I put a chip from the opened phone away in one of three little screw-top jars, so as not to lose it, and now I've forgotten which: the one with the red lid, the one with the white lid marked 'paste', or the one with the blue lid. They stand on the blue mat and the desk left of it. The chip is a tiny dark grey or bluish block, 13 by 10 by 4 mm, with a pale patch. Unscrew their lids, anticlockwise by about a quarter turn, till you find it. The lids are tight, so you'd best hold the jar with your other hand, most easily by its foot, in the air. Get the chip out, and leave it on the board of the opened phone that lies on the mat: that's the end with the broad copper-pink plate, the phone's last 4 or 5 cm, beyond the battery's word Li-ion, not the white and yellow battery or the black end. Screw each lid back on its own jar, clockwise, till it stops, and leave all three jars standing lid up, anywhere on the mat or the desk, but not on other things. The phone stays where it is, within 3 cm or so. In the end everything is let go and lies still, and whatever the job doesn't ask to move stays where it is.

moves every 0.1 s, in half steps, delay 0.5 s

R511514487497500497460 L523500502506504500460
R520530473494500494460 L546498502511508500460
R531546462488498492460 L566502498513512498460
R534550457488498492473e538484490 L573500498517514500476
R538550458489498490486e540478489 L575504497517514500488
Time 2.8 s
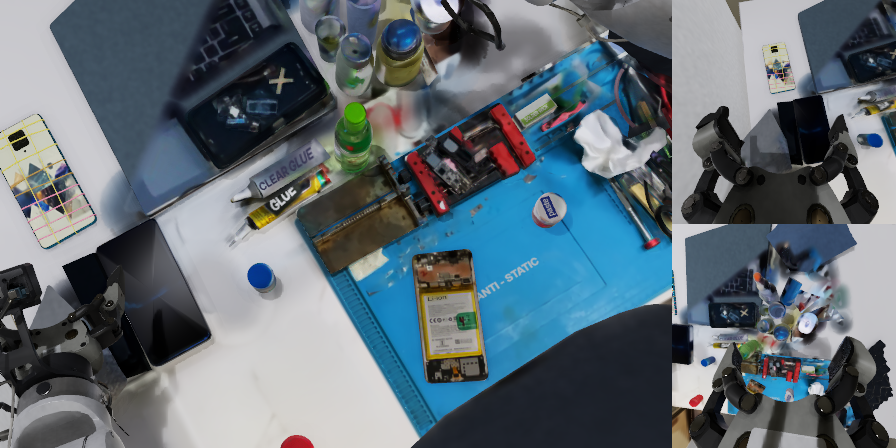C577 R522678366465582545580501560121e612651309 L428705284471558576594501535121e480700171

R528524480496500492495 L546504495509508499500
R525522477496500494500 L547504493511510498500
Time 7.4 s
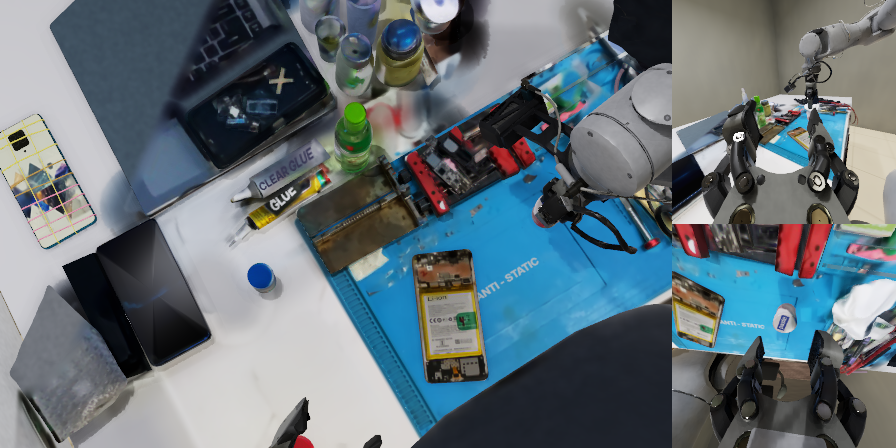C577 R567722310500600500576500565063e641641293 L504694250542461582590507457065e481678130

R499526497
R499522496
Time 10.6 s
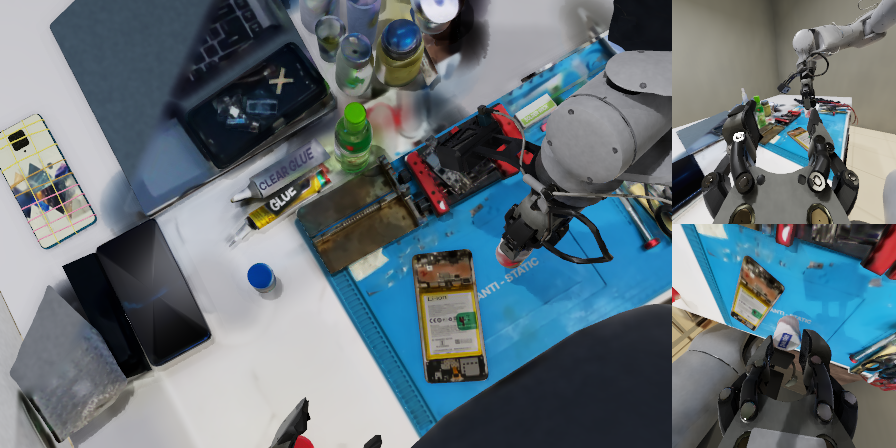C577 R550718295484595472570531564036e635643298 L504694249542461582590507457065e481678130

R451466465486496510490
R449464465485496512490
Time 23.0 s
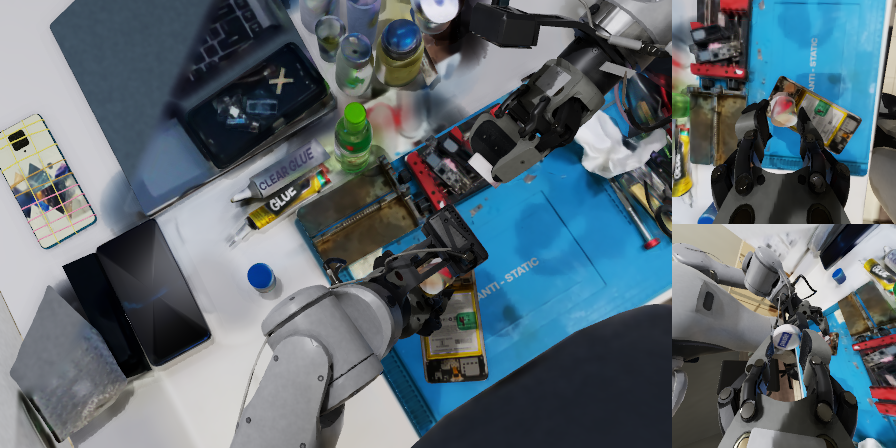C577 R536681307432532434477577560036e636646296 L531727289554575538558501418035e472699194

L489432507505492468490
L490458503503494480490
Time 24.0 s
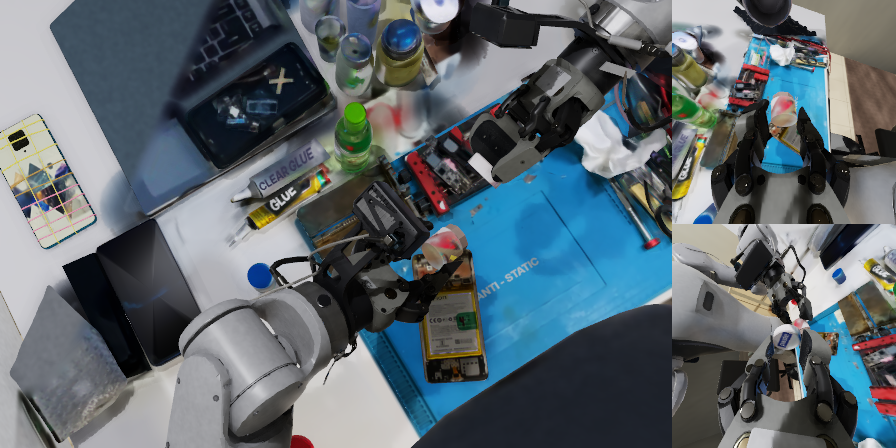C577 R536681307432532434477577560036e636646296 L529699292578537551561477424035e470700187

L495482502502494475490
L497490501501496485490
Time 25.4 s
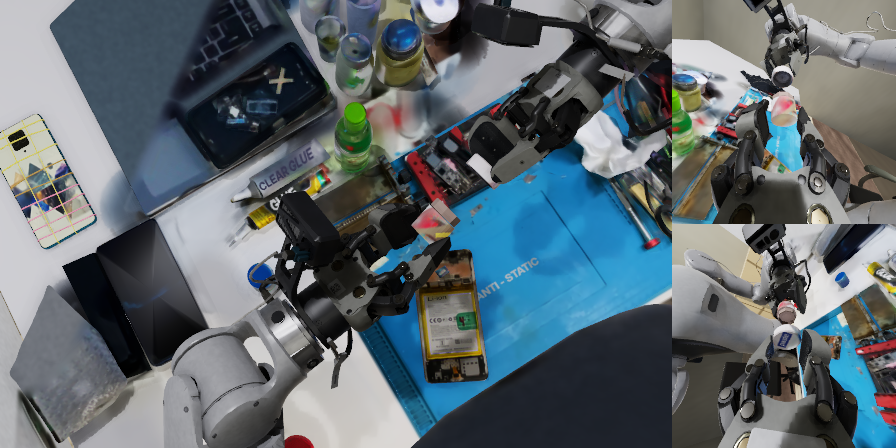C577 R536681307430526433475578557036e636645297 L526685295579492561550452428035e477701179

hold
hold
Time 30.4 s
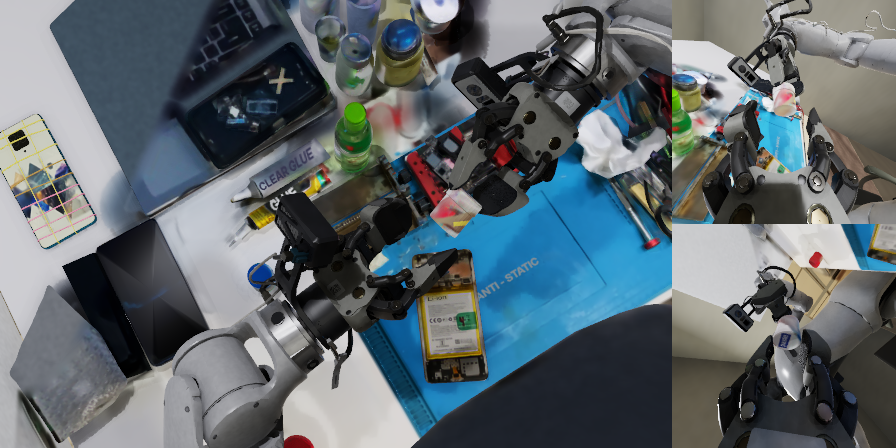C577 R534685302435535432573556460036e635644298 L526685295579492561550452428064e476701178

R544538496530482487490
R546538497530484487490
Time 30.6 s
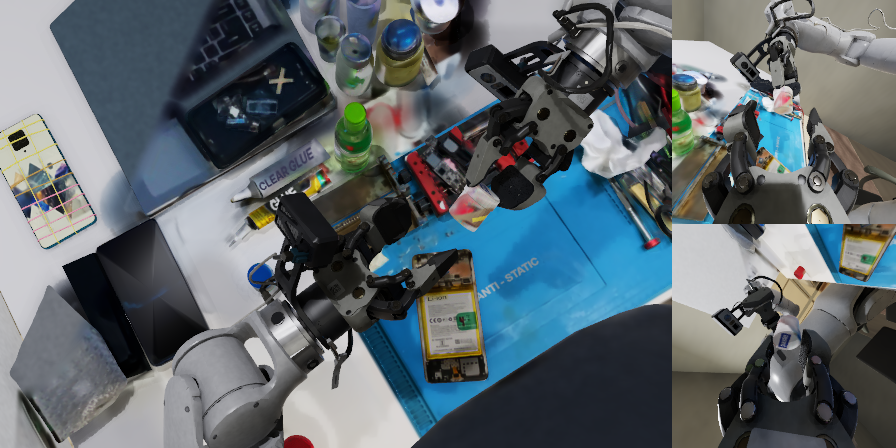C577 R539689303441547434578556471036e636642298 L525686295579491561551452428064e475701178

R548536496532482488490
R549536499532482488490e521482482
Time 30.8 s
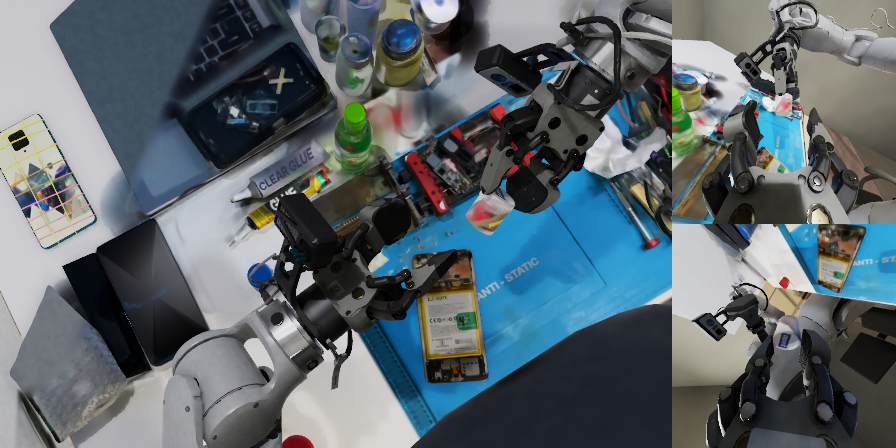C577 R544694302449557436582555483036e637641297 L525686295579492561550452428064e474701178

R547534498530484487490e520484480 Le483498500
R549532500533484486490 Le482496502
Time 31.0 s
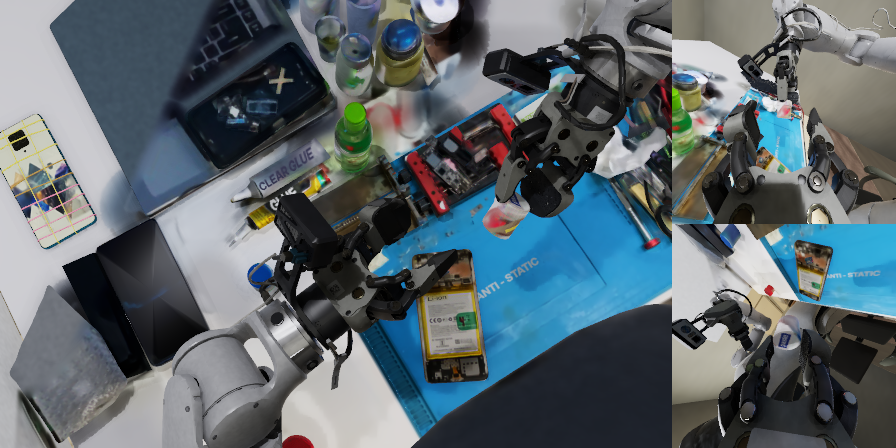C577 R549699302456567440586552495036e639641295 L526686295579492561550452428064e474701178

R549530500532482488490
R551530499530482487490
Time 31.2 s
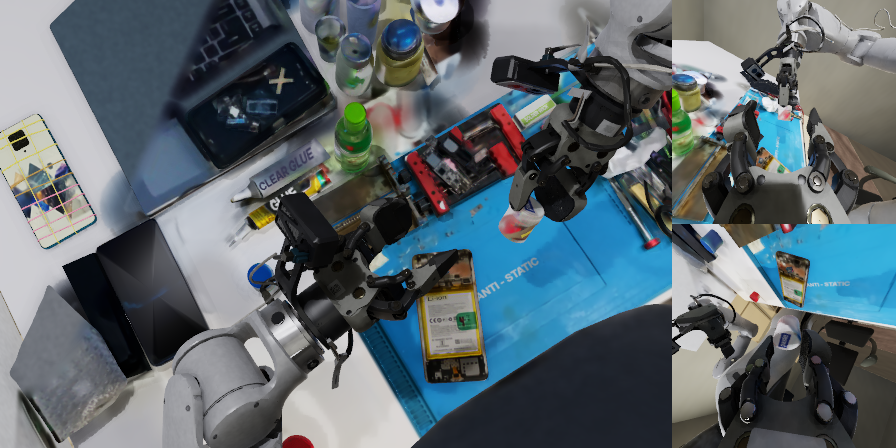C577 R554703302463576446588547506036e640639294 L526685295579492561550452428064e474700178

R551530499530482487490
R551530499530482487490
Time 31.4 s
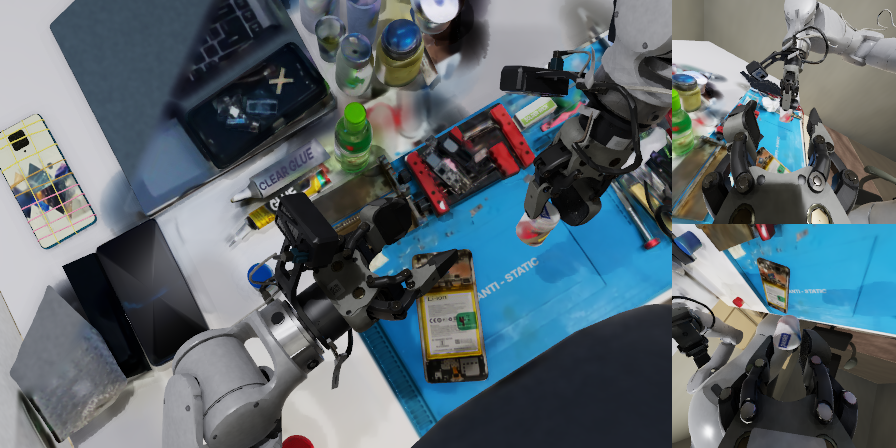C577 R559708302471583453590541517036e643638292 L526685295579491561550452428064e473700178

R549530499530484487490
R546530495527484489490
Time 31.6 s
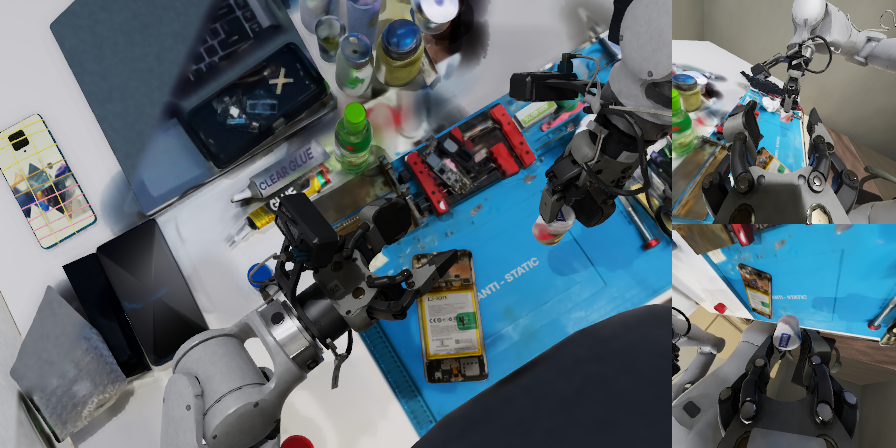C577 R564711303478590462590534528036e645638289 L526686295579492561550452428064e472700178

R531522492515490493490
R515526493508494496490 Le487498502
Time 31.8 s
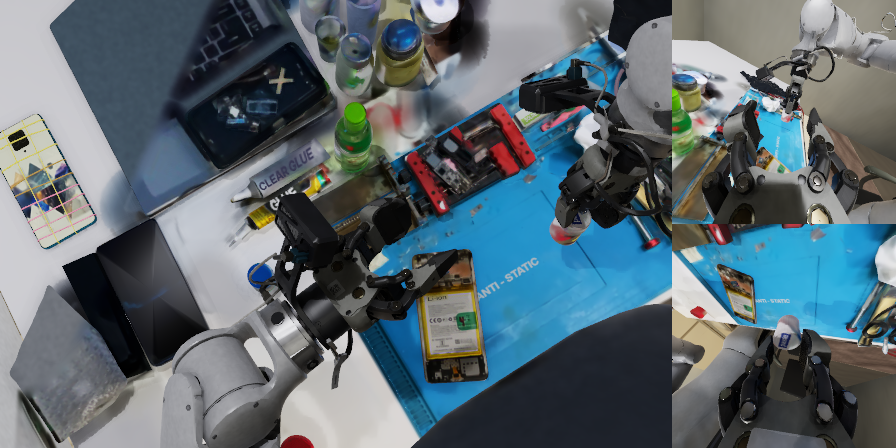C577 R570715303485595472589525537036e647638286 L526686295579492561550452428064e472700178

R507532498510496497490 Le485498501
R506532494506496496490
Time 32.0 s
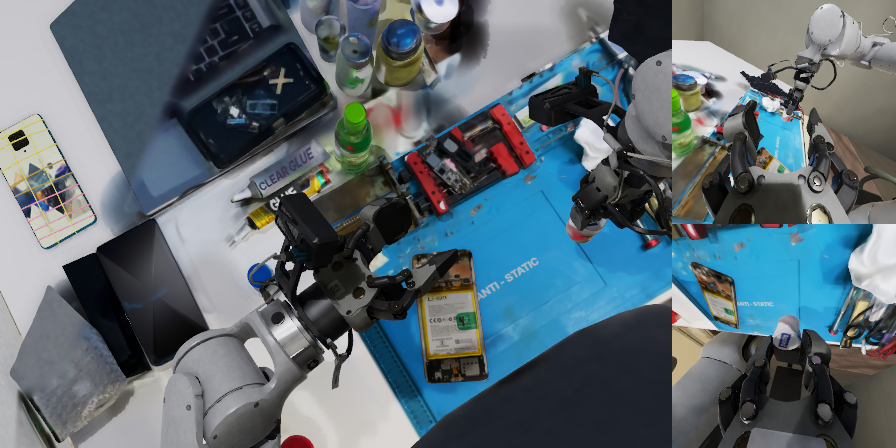C577 R575718304491598483588516545036e650638283 L526685295579492561550452428064e472700178

R505526493504496495490
R504520495505496498490
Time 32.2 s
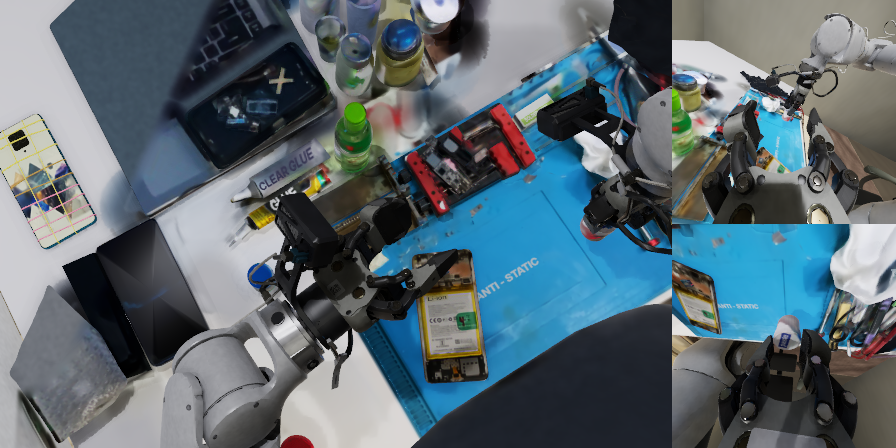C577 R579720304495599489586510550035e651638281 L526685295579492561550452428064e471700178

R504518495505496498490
R504516495
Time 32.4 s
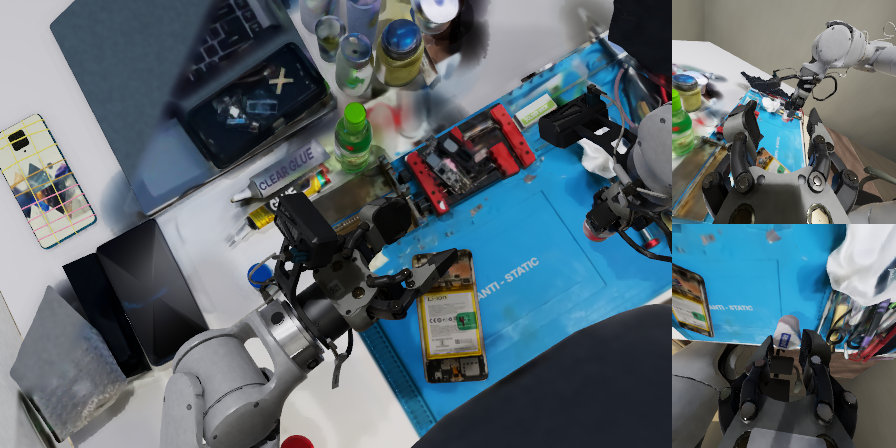C577 R579723305496600493586507551035e651638280 L526685295579492561550452428064e470700178

R503516497503498499490
R503516499503496497490
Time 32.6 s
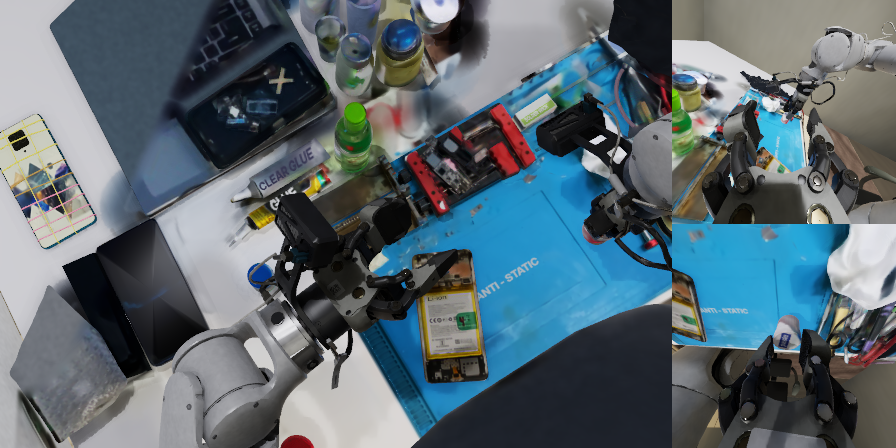C577 R580726304498600495585504553035e651638281 L526685295579492561550452428064e470700178

R503514497
R501508496500498500519
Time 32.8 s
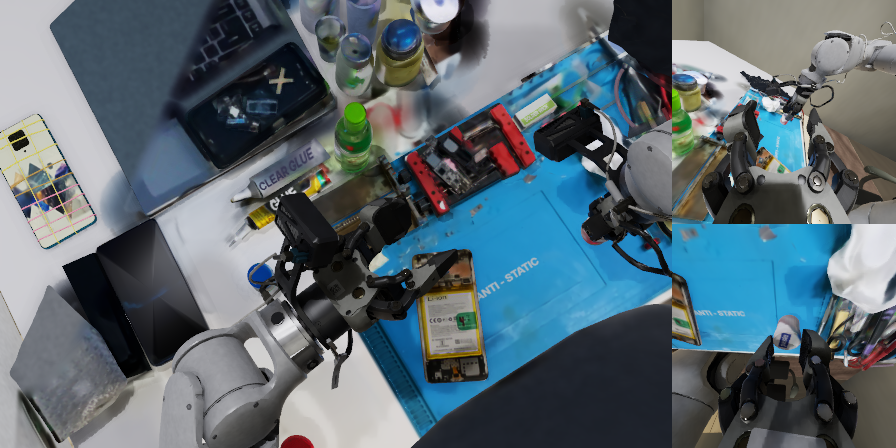C577 R580728304498600498584503554035e651638281 L526685295579492561550452428064e470700178

R503504499500500500519 Le491498501
R503504497500500500515 Le491498501
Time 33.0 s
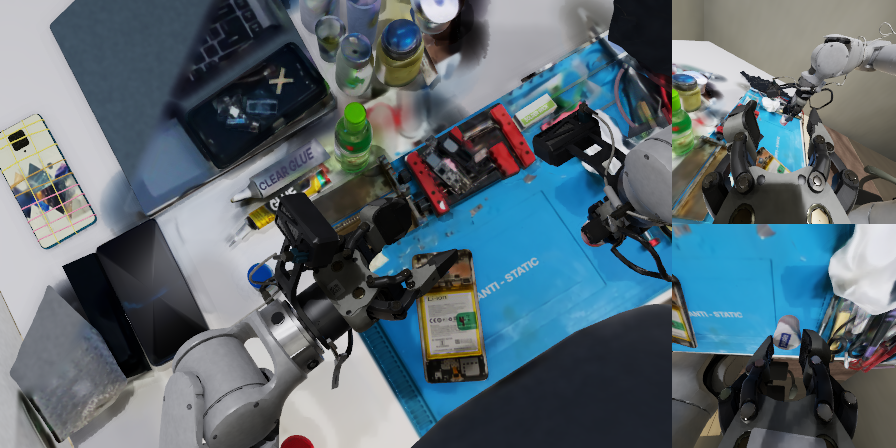C577 R580729304499600499584502554035e651639281 L526685295579492561550452428064e470700178

hold
hold
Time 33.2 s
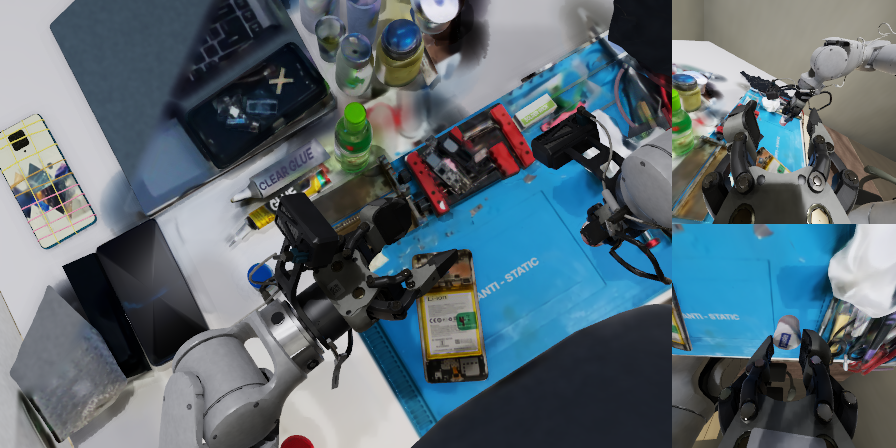C577 R581730304500600500583501555035e650639282 L526685295579492561550452428064e470700178

hold
hold
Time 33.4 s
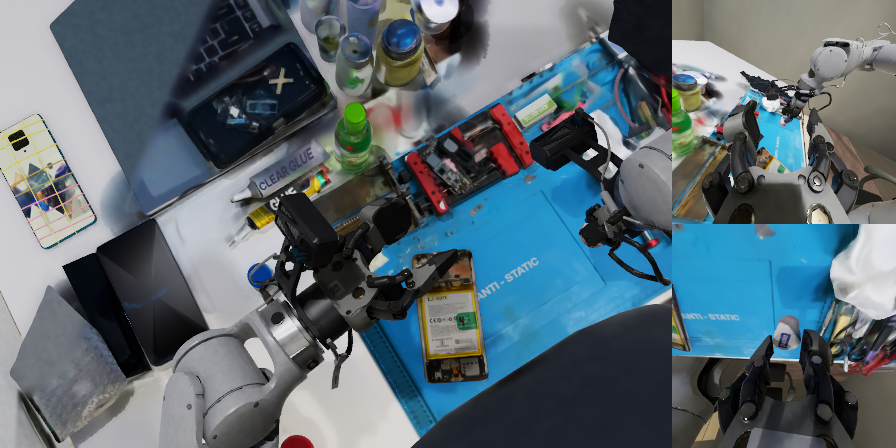C577 R581731304499600500583501556050e650639282 L526685295579491561550452428064e469700178

hold
hold
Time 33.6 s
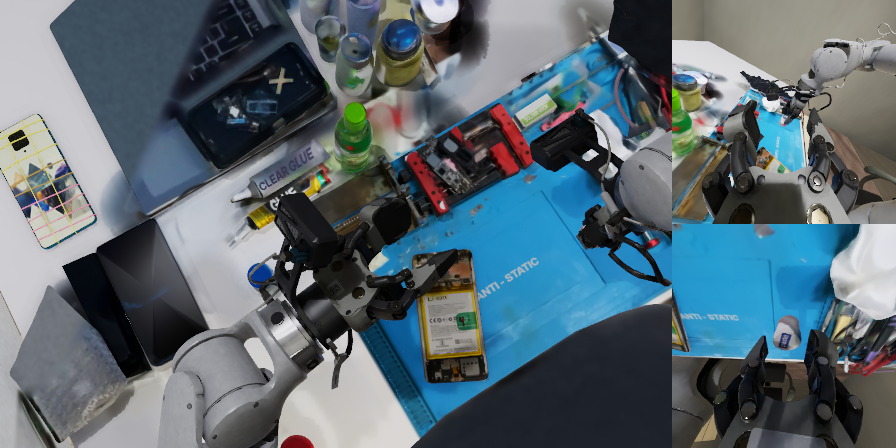C577 R581731304499600500583501556052e650639282 L526685295579492561550452428064e469699178

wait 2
R499480502500500500514
R497460503497500501514
R486448521498500506508
R482444534497502509500
R483458536497502508500
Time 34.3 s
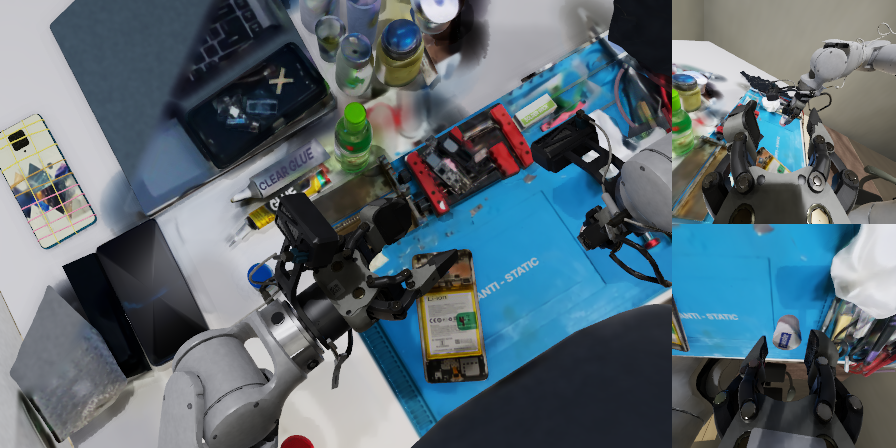C577 R581731304499600500583501556052e651639281 L526685295579492561550452428064e469699178

R487472531
R490486516
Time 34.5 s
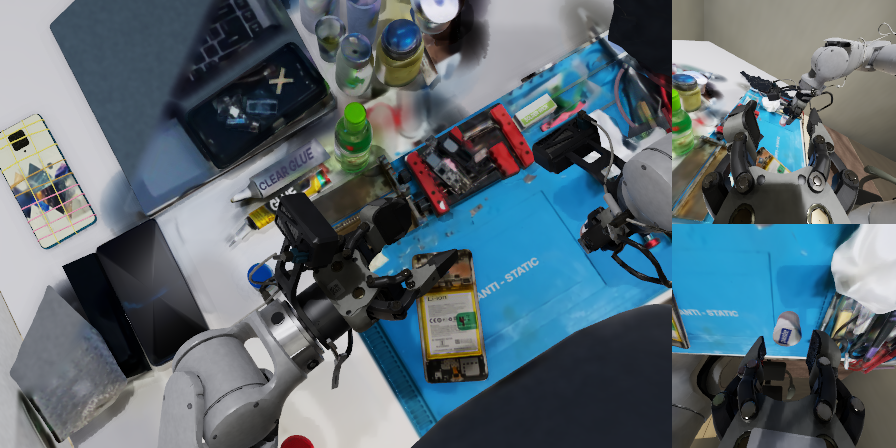C577 R581727303500600498583501556065e651638281 L526685295579492561550452428064e469699178

R495494507
R499496502
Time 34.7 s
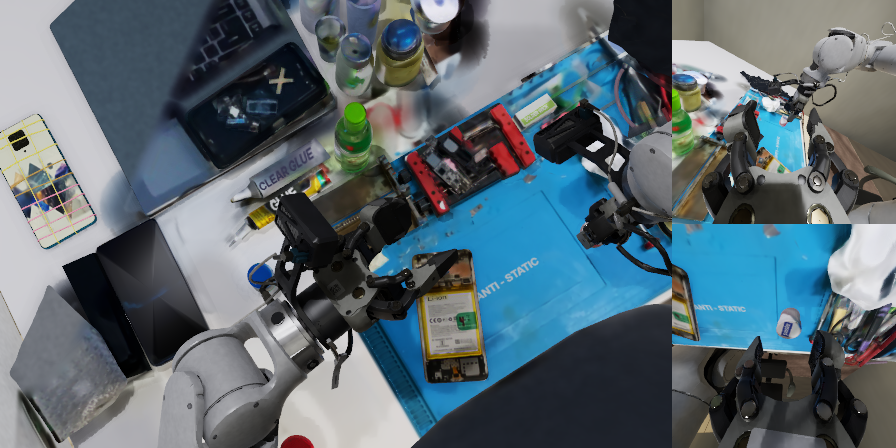C577 R580724305498600496583504556066e651638281 L526685295579492561550452428064e469699178

hold
R499498502
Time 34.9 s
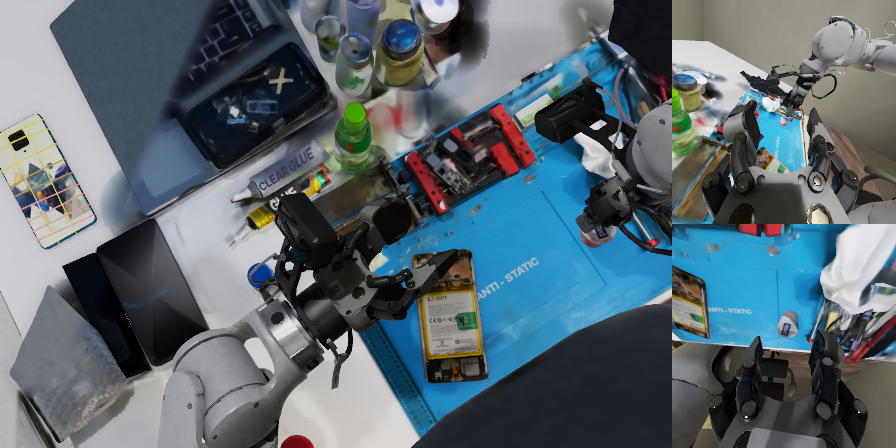C577 R578720308496600495583506555066e651638281 L526685295579492561550452428064e469699178

R497498503
R497498501
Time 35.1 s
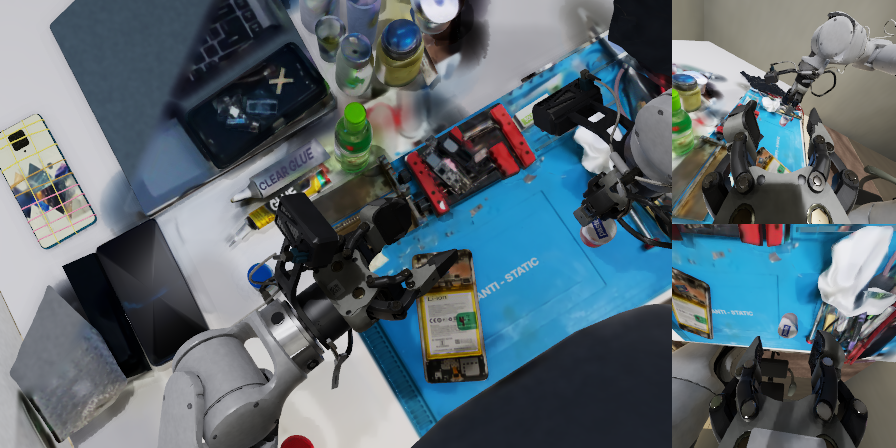C577 R578719309495600496583506555066e650638282 L526685295579492561550452428064e469699178

hold
hold
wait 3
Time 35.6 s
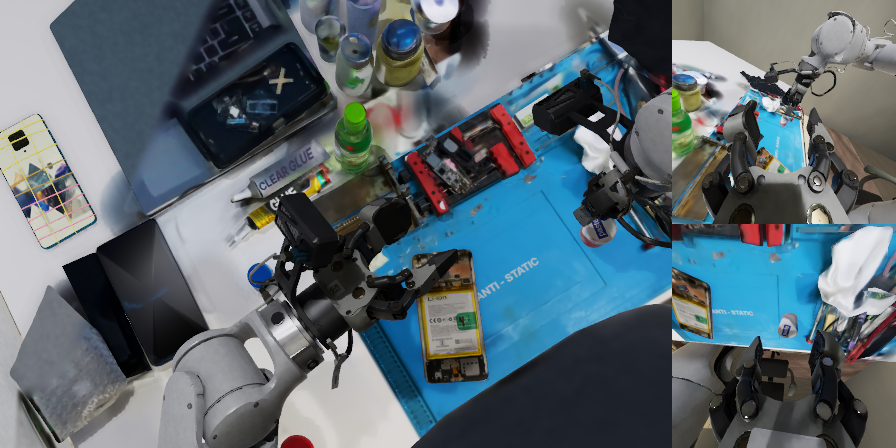C577 R578719309495600496583506555066e650638282 L526685295579492561550452428064e469699178

hold
hold
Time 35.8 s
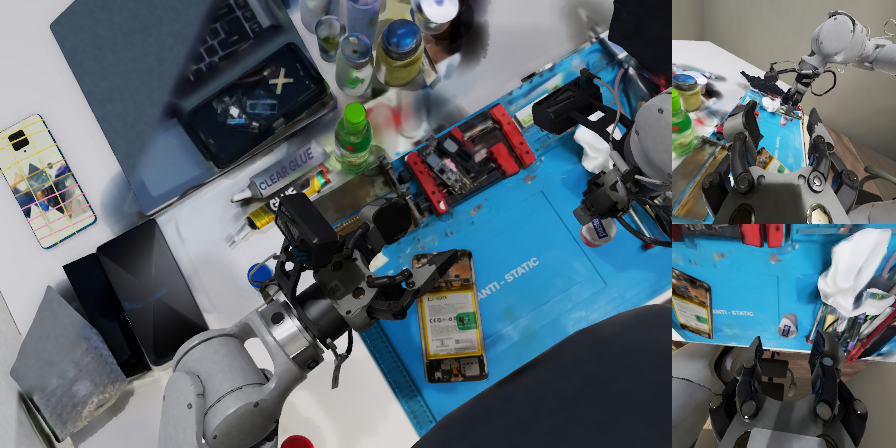C577 R578719309495600496583506555066e650638282 L526685295579492561550452428064e469699178

hold
hold
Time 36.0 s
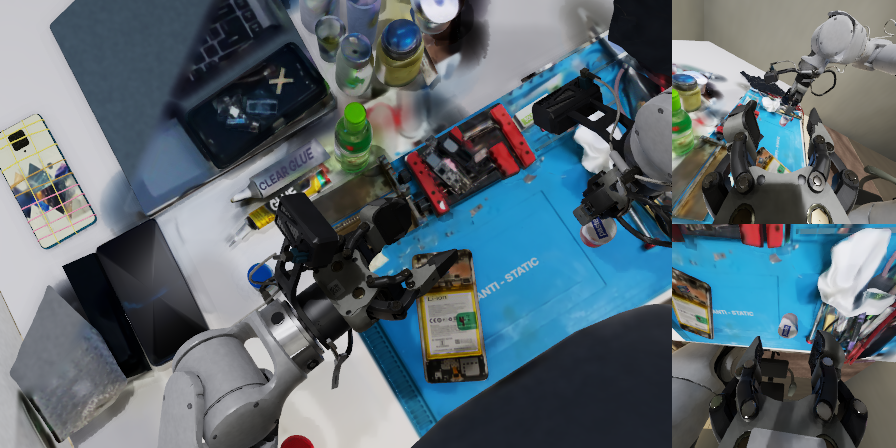C577 R578719309495600496583506555066e650638282 L526685295579492561550452428064e469699178

hold
hold
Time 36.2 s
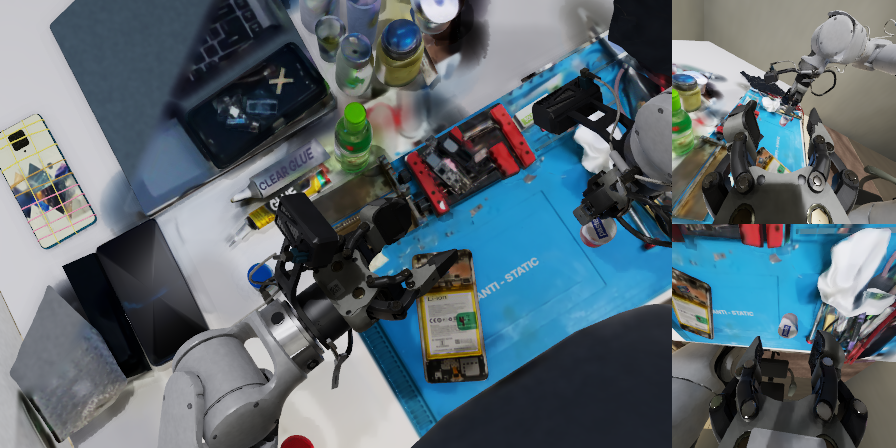C577 R578719309495600496583506555066e650638282 L526685295579492561550452428064e469699178

hold
hold
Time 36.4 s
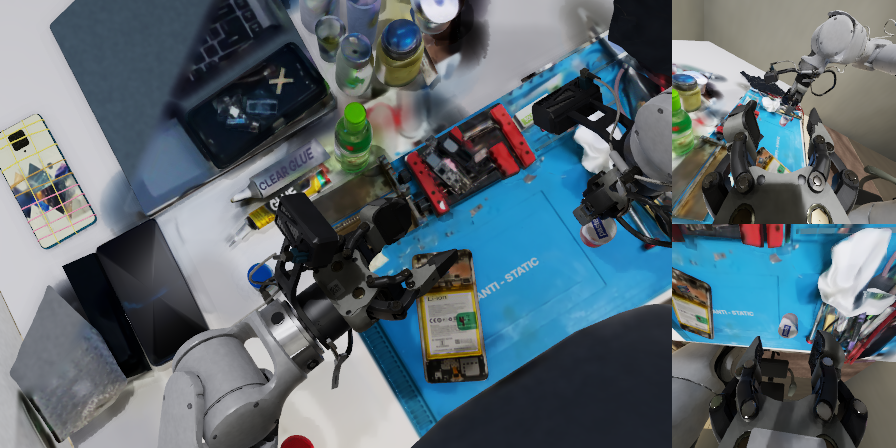C577 R577719309495600496583506555066e650638282 L526685295579492561550452428064e469699178

done
